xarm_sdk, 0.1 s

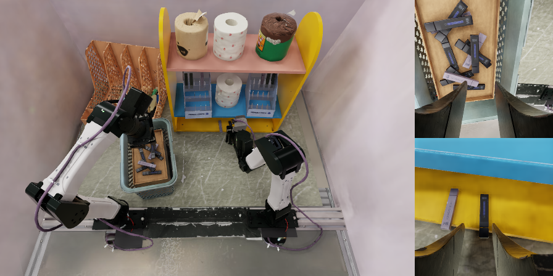R 408 -161 41, 96 16 -23, 17 -99 0, 36. L 215 173 250, 39 -10 -92, 16 -97 17, 36. Camera -178 -8 951, 51 -3 -86, -1 -100 3
right.set_servo_cartesian([408.3, -161.2, 40.6, 178.9, -76.9, 10.7])
right.set_gripper_position(337)
left.set_servo_cartesian([215.0, 173.5, 249.8, 169.5, -21.1, 13.4])
left.set_gripper_position(335)

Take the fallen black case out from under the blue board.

right.set_servo_cartesian([413.3, -164.9, 36.7, 179.3, -76.5, 9.9])
right.set_gripper_position(334)
left.set_servo_cartesian([214.9, 173.7, 250.0, 169.4, -21.2, 13.5])
left.set_gripper_position(327)
